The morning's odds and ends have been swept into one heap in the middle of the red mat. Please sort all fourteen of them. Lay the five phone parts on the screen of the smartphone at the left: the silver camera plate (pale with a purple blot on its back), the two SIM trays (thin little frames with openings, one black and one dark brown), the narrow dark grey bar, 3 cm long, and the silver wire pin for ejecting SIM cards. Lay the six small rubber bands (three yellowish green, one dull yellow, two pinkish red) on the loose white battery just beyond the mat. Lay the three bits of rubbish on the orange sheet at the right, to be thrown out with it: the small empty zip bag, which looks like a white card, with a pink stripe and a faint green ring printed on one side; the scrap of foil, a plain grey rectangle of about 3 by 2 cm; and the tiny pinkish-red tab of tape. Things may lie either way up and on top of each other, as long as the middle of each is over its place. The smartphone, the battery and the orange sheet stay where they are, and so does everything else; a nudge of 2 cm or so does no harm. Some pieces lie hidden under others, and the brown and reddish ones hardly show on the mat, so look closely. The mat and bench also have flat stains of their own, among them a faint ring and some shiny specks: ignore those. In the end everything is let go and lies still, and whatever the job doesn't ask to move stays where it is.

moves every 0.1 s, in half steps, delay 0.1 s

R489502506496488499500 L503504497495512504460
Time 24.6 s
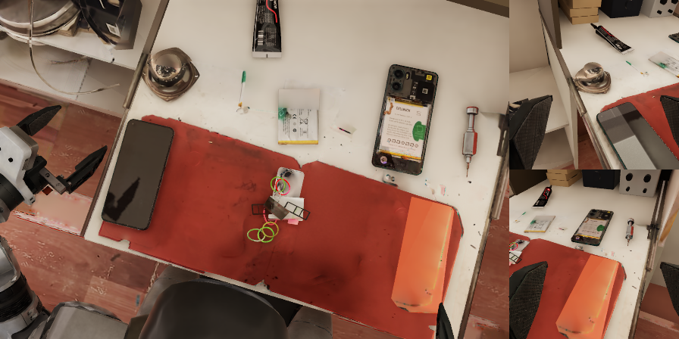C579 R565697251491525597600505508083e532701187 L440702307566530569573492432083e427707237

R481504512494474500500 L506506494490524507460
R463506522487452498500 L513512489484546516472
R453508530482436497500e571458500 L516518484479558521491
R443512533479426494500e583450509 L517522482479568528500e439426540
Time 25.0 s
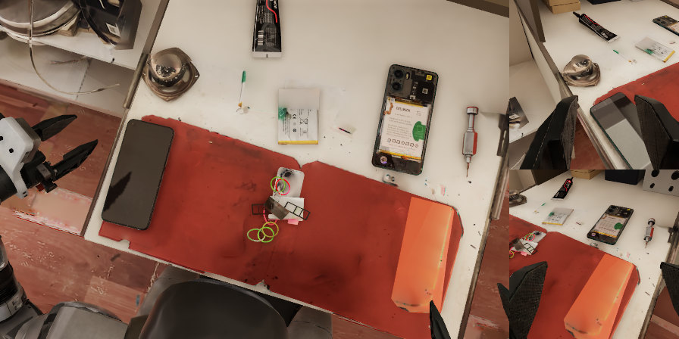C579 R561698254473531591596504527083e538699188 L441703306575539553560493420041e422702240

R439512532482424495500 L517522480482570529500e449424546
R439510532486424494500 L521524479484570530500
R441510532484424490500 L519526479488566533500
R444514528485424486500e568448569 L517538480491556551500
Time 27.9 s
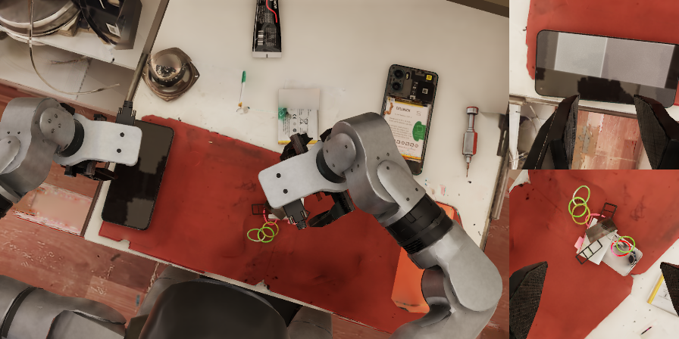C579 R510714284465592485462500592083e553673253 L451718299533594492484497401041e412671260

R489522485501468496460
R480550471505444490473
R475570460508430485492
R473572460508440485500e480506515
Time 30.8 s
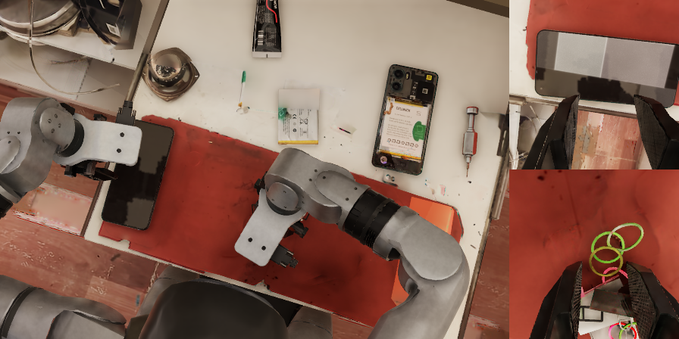C579 R503734274486596477415500552031e545675259 L451718299533594492484497401041e412671260

hold
hold
R499504498
R499506498
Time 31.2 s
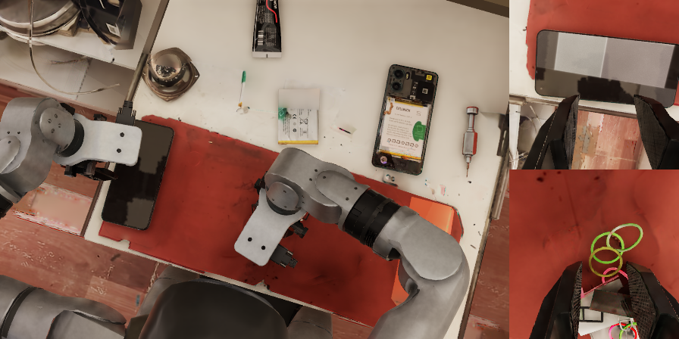C579 R503734274485596477415500553031e545675259 L451718299533594492484497401041e412671260

R499506498
R499506498
R499506498
R499506498
R499506498
R499506498
R501506497
R501506497
R499506498
R499506498
R499506498
R499506498
R499506498
R501506497500500500482
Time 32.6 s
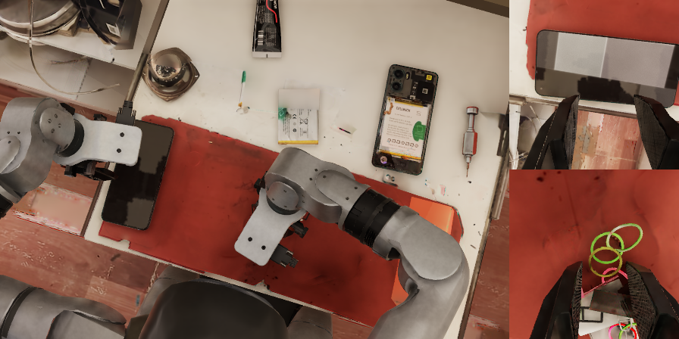C579 R503734274485596476415500553030e545675259 L451718299533594492484497401041e412671260

R501506497500500500482
R499506498500500500490
R499506498500500500492
R499506498500500500492
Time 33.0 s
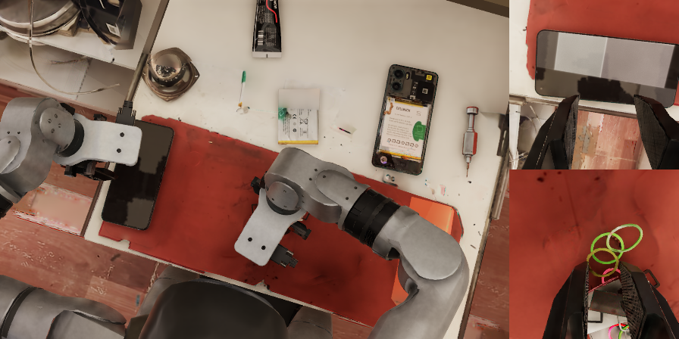C579 R503734274485596476415500552021e545675259 L451718299533594492484497401041e412671260

R499506498500500500492
R499496498
R499486498
R501470504
R506458511
R507460517
R506468513e501466504
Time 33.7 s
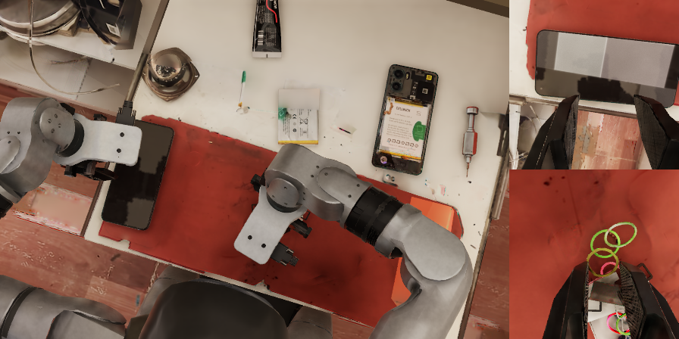C579 R503730274485596476415500553021e546673259 L451718299533594492484497401041e412671260

R505480509e501472504
R506492504
R504500501
R506498504
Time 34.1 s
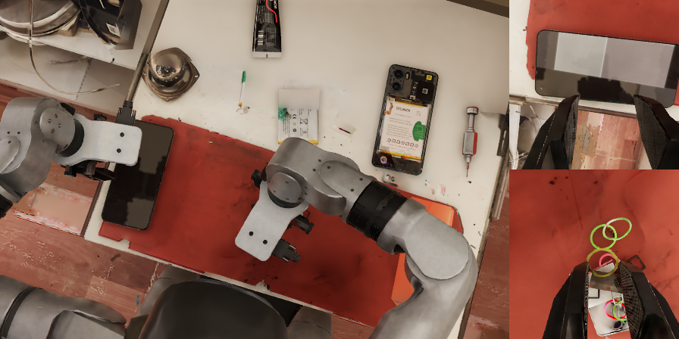C579 R503727275485596475414500552021e545669260 L451718299533594492484497401041e412671260

R504498505
R504498507
R504498505
R503498503
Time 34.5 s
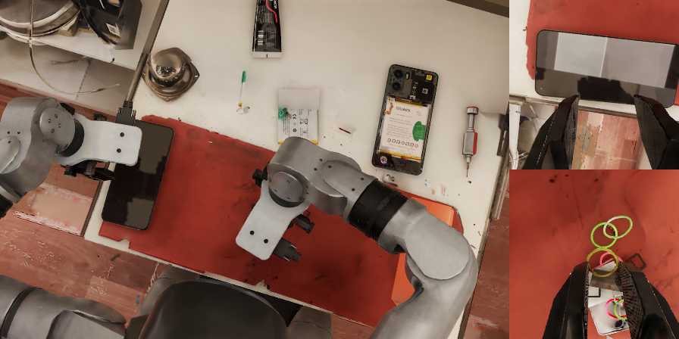C579 R503727275485596476415500552021e546669260 L451718299533594492484497401041e412671260

hold
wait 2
R502498512501514502490
R503498522499526503490
R505500542497552503490
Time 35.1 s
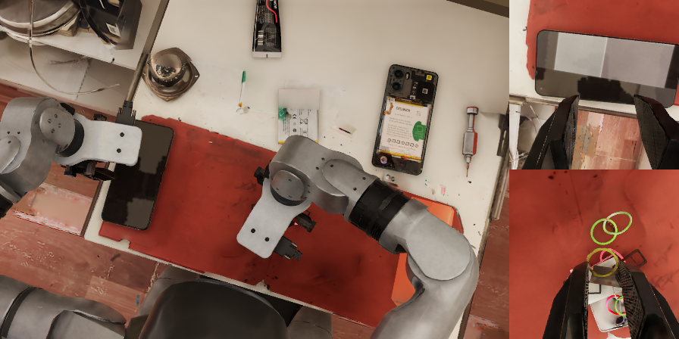C579 R504727277484596477417500555021e546669260 L451718299533594492484497401041e412671260

R507500554495568504490
R508502565495580504490
R509502568496582506490
R509502568497584505490
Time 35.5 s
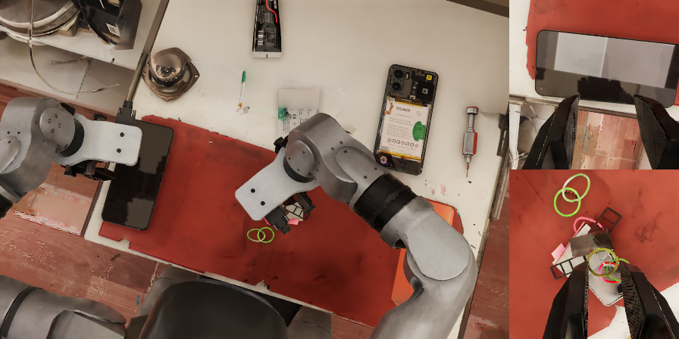C579 R505727287475595483444500583021e545670260 L451718299533594492484497401041e412671260

R512500570497586505490
R512500570497586505490
R514502571498586507490
R516502570500586506490
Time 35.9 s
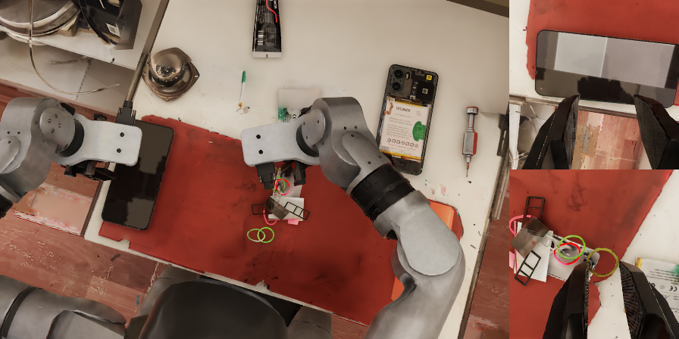C579 R507727300468595498492500600021e542671261 L451718299533594492484497401041e412671260

R518502570499586504490
R520502569499586504490
R522500569499586504490
R522512556501570502490
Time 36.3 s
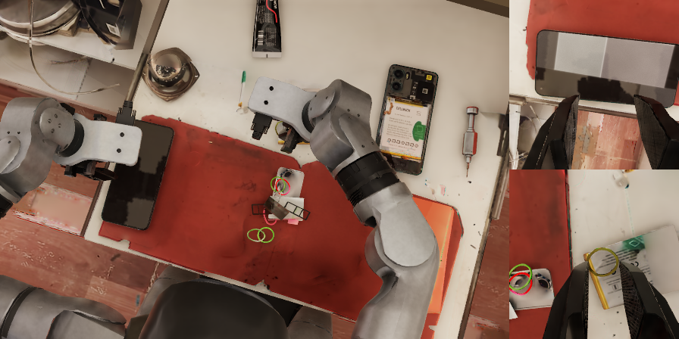C579 R508727313467593515541500591021e535673264 L451718299533594492484497401041e412671260

R524524541500554500490
R520532523499530498490
R516530512501514496490
R514518506503502495490
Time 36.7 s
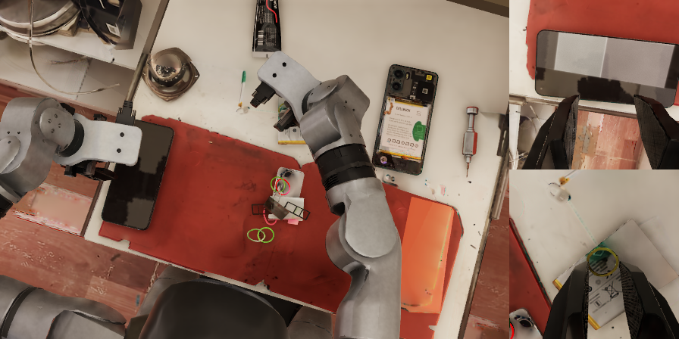C579 R510732319471593523566502575021e526674266 L451718299533594492484497401041e412671260

R511508503
R509504501500498494490
R510504499500500494490
R510502499500498494490e502502499
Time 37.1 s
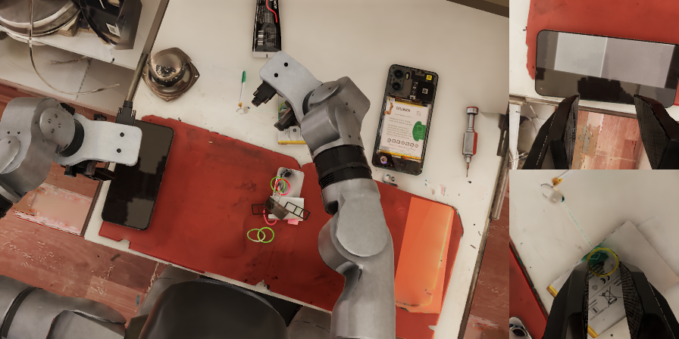C579 R510733320470592524567502574021e524675266 L451718299533594492484497401041e412671260

R508502499500498494490
R502504499
R504502499
R507498502
